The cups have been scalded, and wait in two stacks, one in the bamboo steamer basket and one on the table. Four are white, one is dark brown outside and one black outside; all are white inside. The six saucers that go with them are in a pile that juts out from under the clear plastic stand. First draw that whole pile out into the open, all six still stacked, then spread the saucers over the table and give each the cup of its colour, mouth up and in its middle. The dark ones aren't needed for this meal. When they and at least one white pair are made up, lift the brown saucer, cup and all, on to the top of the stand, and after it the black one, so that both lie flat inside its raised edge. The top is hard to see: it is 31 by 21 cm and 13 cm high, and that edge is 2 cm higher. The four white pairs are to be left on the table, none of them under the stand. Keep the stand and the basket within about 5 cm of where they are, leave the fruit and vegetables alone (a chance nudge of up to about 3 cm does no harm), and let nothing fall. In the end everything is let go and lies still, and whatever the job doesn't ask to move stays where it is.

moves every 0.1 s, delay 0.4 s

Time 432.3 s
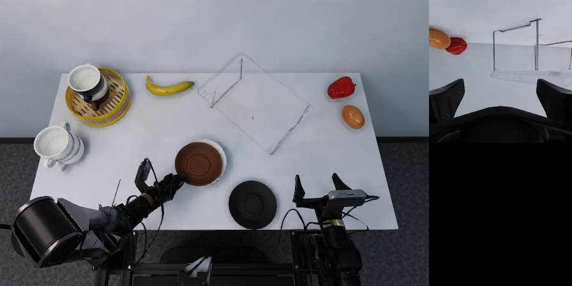C569 R572686298499531595400504497100 L476707302559553561462585463024

L503497502
L503497501
L503498501
L502498501
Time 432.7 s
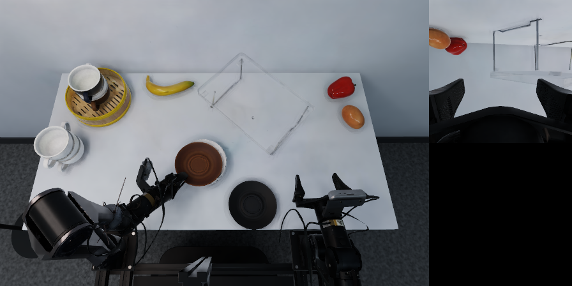C569 R572686298499531595400504497100 L477707303559552562463586464024

L501498501
hold
hold
hold
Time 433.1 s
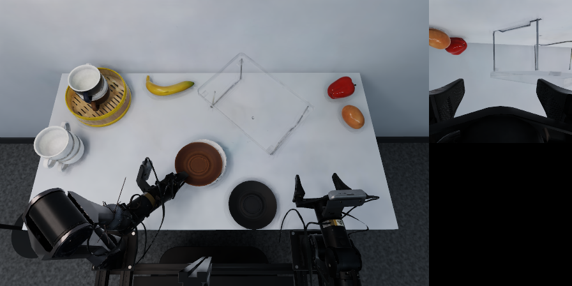C569 R572686298499531595400504497100 L477706303560551562464586463024

L500500500500500500476
L500500500500500500476
L500500500500500500490
L497505497
L498504497
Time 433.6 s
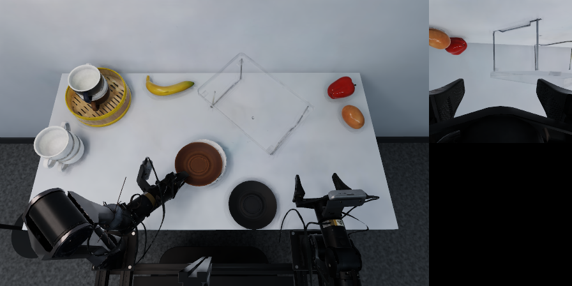C569 R572686298499531595400504497100 L477706304560551562464586464010

L497504498
L498501498499500501497
L499497498500500500497
L499491499502500499497
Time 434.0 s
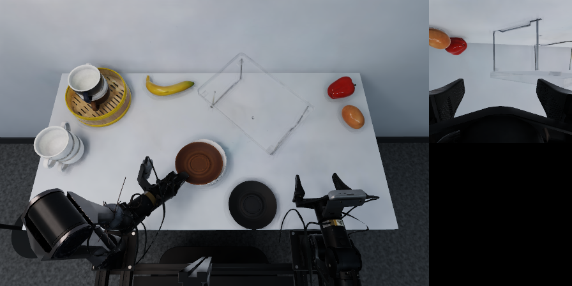C569 R572686298499531595400504497100 L478705304561549563466587465004

L501486501503500497497
L503479503506500494497
L505472506509500492497
L508462509511500489497
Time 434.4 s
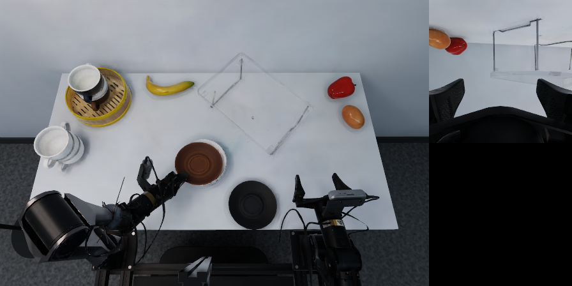C569 R572686298499531595400504497100 L478705304560550562465587464004

L510455511513500487497
L510462510511500489497
L509471509509500492497
L508477508508500493497
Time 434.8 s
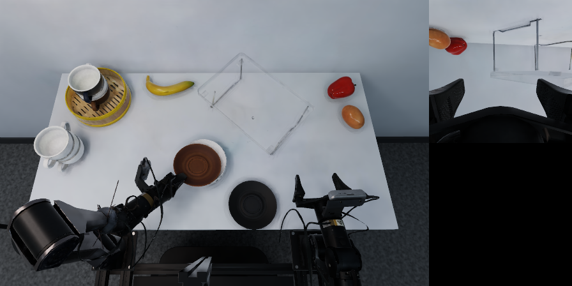C569 R572686298499531595400504497100 L477702303561548563466588466004

L508478509508500493497
L508477509508500493497
L508477509508500493497
L507480508507500494497
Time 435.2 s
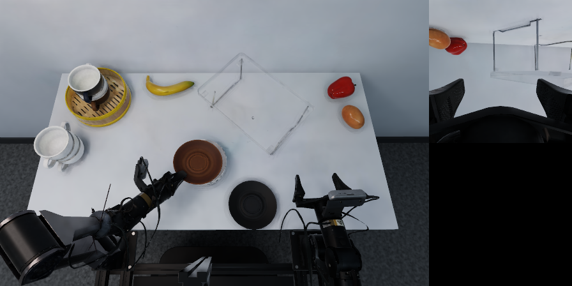C569 R572686298499531595400504497100 L477698303563544564469590468004

L505484506506500496497
L503491504504500498497
L501496502
hold
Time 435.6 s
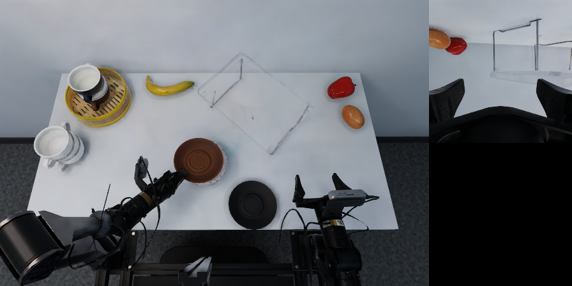C569 R572686298499531595400504497100 L479695305564539566473592472004

hold
hold
L495501514499495500497
L491500529498490501497
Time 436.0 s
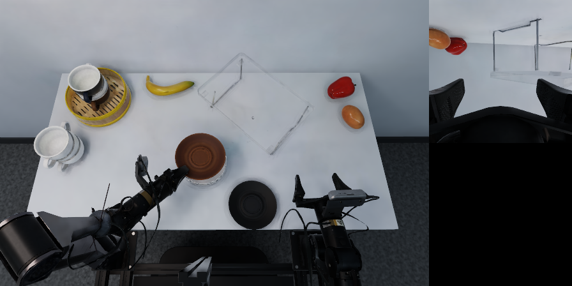C569 R572686298499531595400504497100 L480693306565536567475593475004

L490502531498490501497
L486506533496489502497
L482508535496488502497
L480508538495487502497
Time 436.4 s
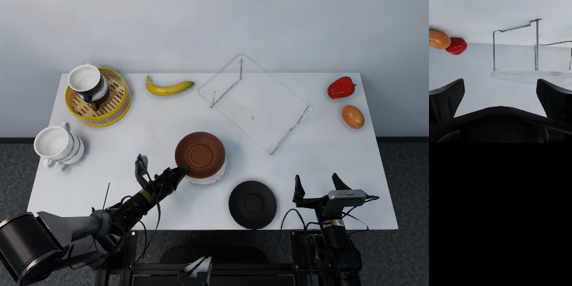C569 R572686298499531595400504497100 L479691309563534570477594475004

L486508527496491502497
L484508526496491502497
L480509528496490502497
L475509534496488502497
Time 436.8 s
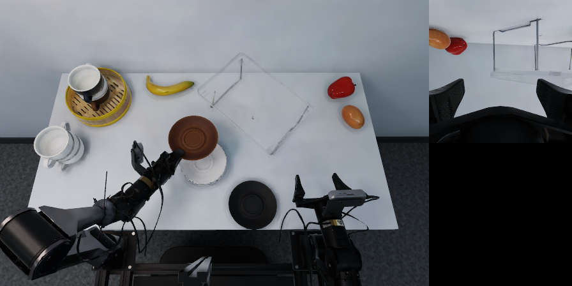C569 R572686298499531595400504497100 L474690322552535578480594471004

L482508524496492501497
L484516519495493501497
L484525518494493502497
L488533513494495502497
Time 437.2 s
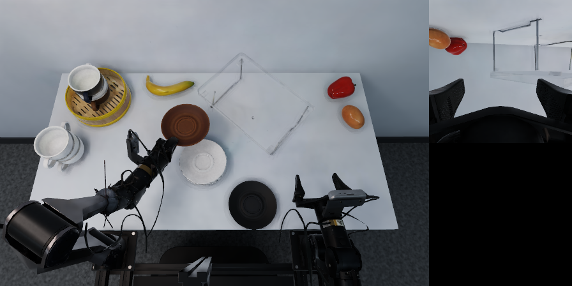C569 R572686298499531595400504497100 L468691332542537583482593468004

L492535508495497502497
L496533503496499501497
L498529501496500501497
L498524501497500501497
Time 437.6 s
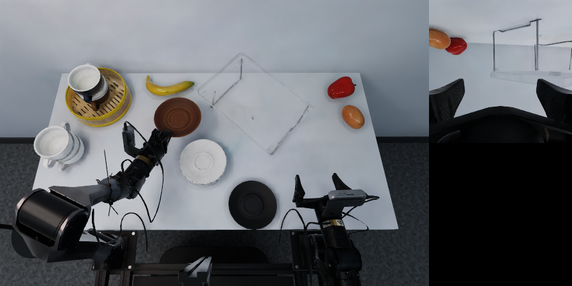C569 R572686298499531595400504497100 L464697338535541584483591462004

L499516500
L499513500
L499513500498500500497
L499514499
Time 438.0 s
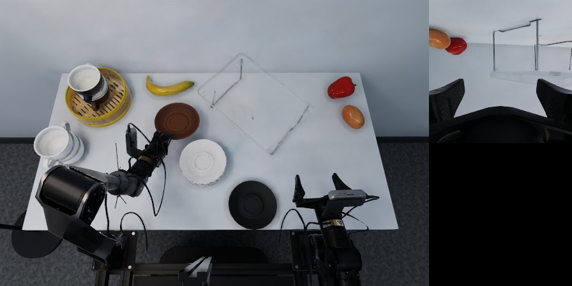C569 R572686298499531595400504497100 L463706339534545583482589459004

L499514499
L499514499497500500497
L499513499
L499512499
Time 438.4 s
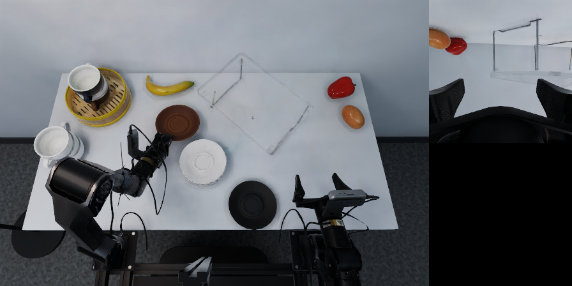C569 R572686298499531595400504497100 L463709339533546582482589458004

L499510498
L499507498
L499505498
L499505498
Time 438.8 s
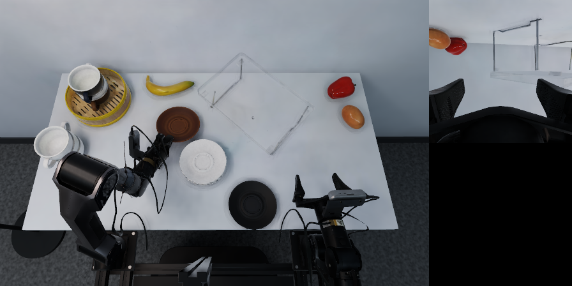C569 R572686298499531595400504497100 L463712339533547582481588457004

L499505498
L499505498
L499504498
L499503498
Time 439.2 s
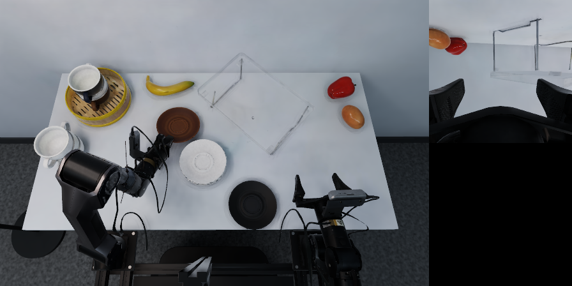C569 R572686298499531595400504497100 L463712340533547582482588457004

L500502499
hold
hold
L500501499499500501540
L500501499499500501540
